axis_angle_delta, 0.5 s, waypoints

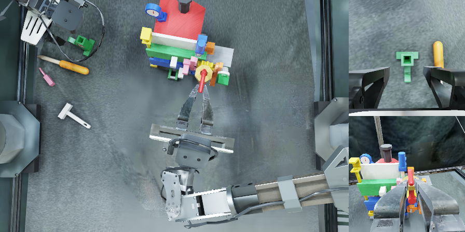R 87 -47 241, 98 -19 -6, -19 -98 2, 8. L 267 266 96, -10 -23 -97, -92 40 0, 48. Camera 2 -2 719, 8 1 -100, -1 -100 -1

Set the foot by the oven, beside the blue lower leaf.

right position: 0.0 -1.4 0.3; rotation: 0.99 -0.11 -0.11 4.0; gripper: 0.6
left gripper: 4.8
